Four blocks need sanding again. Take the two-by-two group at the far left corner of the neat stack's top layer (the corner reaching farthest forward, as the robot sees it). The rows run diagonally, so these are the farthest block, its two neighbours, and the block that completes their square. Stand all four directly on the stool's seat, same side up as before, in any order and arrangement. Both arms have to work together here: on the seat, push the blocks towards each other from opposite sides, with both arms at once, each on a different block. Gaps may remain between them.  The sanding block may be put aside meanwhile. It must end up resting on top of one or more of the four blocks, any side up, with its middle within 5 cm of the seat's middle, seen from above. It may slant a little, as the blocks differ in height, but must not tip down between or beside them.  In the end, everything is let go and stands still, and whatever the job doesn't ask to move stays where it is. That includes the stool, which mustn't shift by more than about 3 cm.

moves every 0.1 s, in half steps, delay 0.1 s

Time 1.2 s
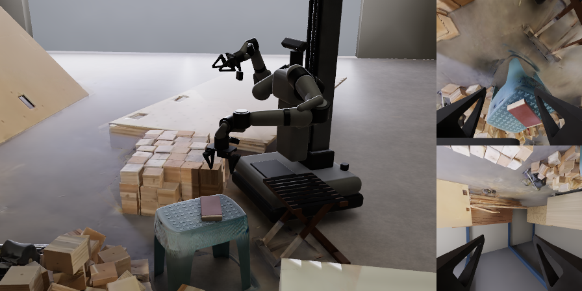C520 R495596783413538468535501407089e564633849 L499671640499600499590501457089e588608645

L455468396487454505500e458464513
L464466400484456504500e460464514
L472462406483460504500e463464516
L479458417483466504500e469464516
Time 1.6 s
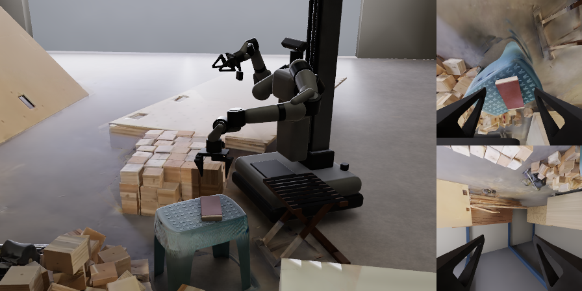C520 R495596783413538468535501407089e564633849 L494667621500599490599498486089e580602648

L488460427484470504500e473468515
L490464438487474505500e479472514
L492470454489482505500e484480510
L493478471492488502500e489488507
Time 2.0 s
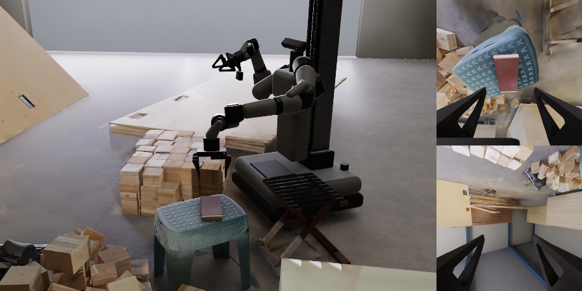C520 R495596783413538468535501407089e564633849 L493661609502598482600499503089e576597650

L492486485494494501500e493494504
L494494493
L499496494
L499496494
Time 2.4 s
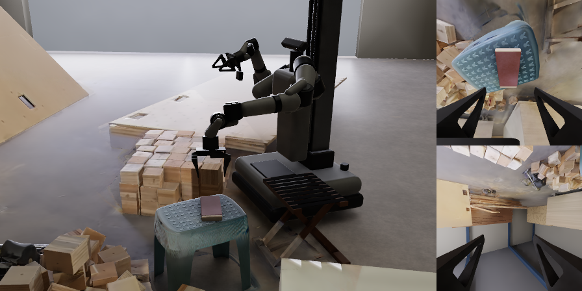C520 R495596783413538468535501407089e564633849 L492660608502598481600499505089e575596650

L499494494
L499494496
L500496498
hold
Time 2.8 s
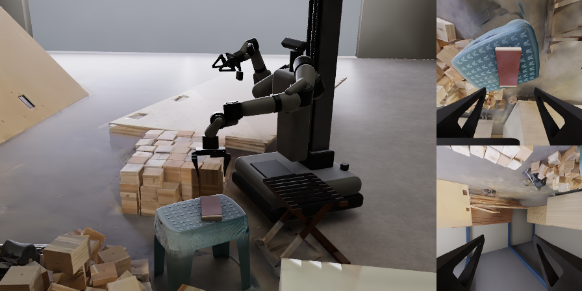C520 R495596783413538468535501407089e563633849 L492660607502598480600500506089e575596650

R498498500e500500500
R493494504494502500500e498502499
R486486510487504497500e496506499
R477478516479506497500e493506498
R471468524470508497500e491510496
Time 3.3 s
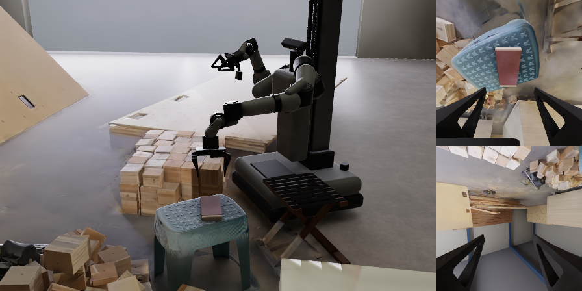C520 R493594784414538466534494406089e563633849 L492660607502598480600499506089e575596650

R463464532466510494500e488514495
R456460538459510494500e484514494
R450458546455512493500e482516492
R441462552450512490500e481518490
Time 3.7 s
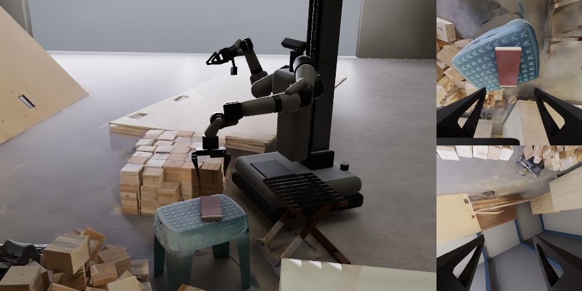C520 R484588790413533463526468409089e560636847 L492660607502598480600499506089e575596650

R435462560446514489500e477518489
R428470564443514486500e474520488
R422478567440516484500e469520485
R413490572437516481500e467522484
